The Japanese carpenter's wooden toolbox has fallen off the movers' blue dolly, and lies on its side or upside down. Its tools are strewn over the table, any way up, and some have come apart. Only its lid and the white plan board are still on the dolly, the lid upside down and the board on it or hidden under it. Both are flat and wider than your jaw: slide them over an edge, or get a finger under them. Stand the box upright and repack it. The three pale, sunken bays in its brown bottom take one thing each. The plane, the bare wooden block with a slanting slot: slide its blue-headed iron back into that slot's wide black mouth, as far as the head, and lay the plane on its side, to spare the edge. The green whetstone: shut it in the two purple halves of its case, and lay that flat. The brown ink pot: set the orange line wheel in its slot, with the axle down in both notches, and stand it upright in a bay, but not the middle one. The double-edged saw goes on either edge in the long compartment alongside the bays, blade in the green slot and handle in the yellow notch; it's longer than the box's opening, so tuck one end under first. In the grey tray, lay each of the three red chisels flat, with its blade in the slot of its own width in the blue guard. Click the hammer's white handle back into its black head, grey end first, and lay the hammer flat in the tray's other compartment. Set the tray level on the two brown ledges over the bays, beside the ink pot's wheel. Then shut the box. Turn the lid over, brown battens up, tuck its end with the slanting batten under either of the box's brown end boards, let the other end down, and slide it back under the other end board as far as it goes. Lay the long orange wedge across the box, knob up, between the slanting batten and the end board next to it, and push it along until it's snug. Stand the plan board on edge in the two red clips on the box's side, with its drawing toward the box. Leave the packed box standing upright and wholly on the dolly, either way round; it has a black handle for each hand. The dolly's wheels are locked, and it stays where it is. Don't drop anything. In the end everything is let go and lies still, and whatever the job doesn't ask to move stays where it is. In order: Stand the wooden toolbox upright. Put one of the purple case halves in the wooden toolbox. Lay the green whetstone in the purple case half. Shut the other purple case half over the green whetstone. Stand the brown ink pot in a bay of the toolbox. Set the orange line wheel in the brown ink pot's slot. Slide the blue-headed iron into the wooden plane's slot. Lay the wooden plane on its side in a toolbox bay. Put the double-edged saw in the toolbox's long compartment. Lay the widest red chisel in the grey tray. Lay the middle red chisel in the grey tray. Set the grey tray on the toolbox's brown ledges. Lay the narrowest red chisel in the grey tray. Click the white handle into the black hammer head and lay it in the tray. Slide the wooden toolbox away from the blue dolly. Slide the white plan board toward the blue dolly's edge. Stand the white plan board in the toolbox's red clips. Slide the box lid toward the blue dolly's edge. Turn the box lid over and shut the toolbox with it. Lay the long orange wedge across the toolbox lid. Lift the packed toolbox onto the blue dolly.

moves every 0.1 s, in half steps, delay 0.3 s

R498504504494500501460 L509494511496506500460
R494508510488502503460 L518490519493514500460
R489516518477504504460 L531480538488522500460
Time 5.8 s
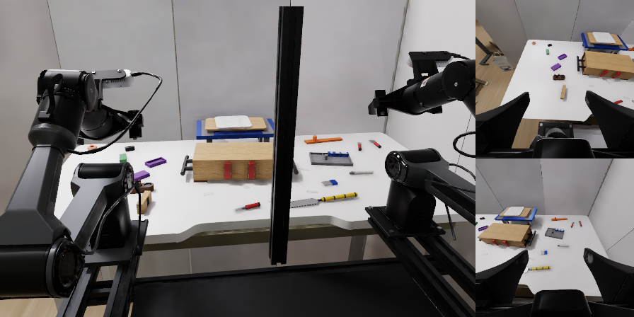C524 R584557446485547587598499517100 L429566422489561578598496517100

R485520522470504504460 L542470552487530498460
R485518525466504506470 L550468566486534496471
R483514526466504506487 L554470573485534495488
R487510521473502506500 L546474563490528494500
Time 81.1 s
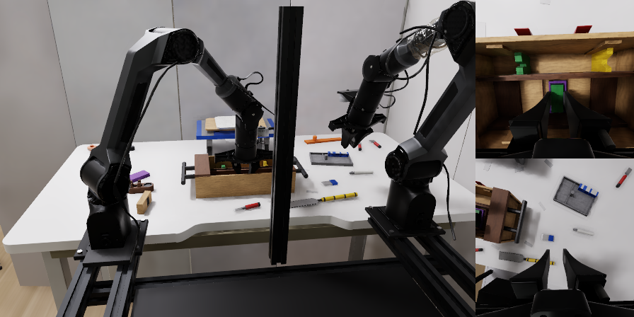C524 R570591472487594531593501537022 L500616472496597525599501511026

L505500504
L505500504
L505498504
L505498504
L505498504
L504498502
L501494502
L500490500
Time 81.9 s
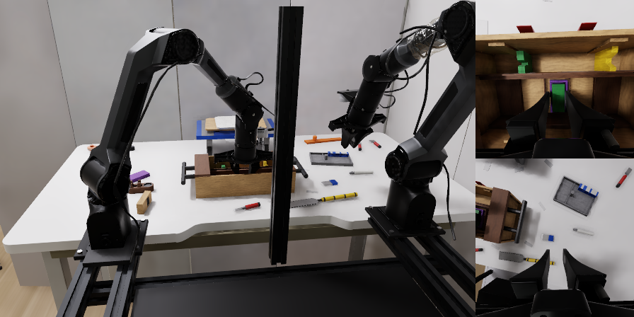C524 R570591472487594531593501537022 L499616471496597524599502512027

L500484500
L501480502
L500470500
L500462500
L500448500
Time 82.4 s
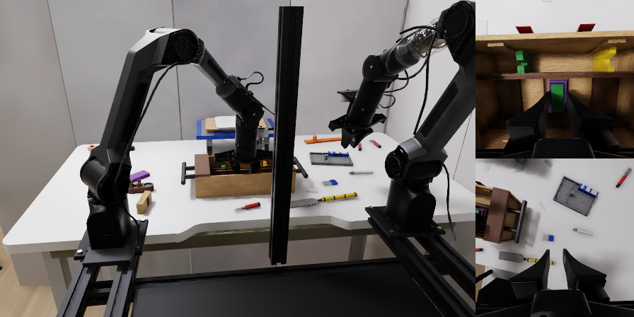C524 R570591472487594531593501537022 L500616471496597524599501512027

L500440500
L500454500
L499472498
L498486497
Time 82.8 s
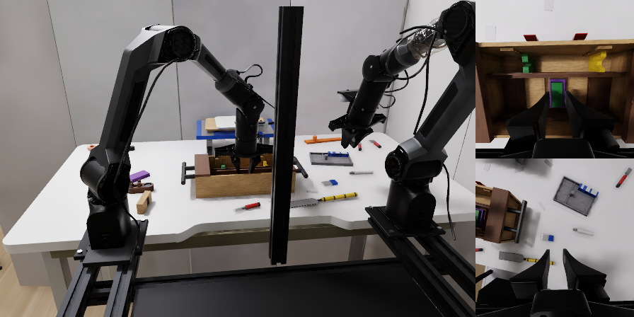C524 R570591472487594531593501537022 L500611472496597524599501513027

L499490498
L499490498
L499490498
L499492498
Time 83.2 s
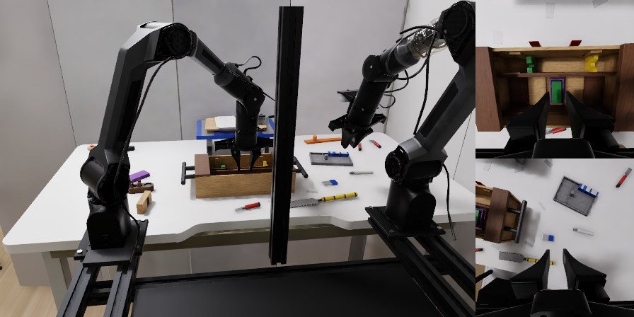C524 R570591472487594531593501537022 L500607472496597524599501513027

L499496498
hold
hold
hold
L479492503498506501525
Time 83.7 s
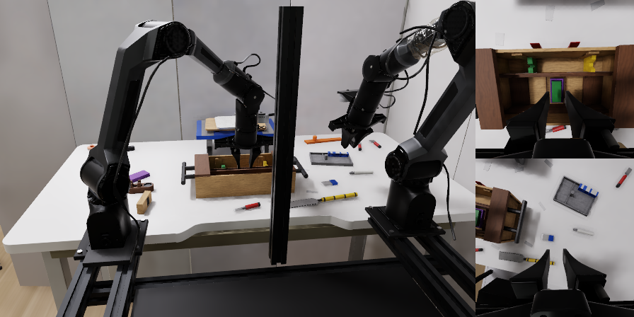C524 R570591472487594531593501537022 L500606472496597525599501512027

L458484508497512502525
L437474511495518503512
L423468515493520504500
L434472510495518503500
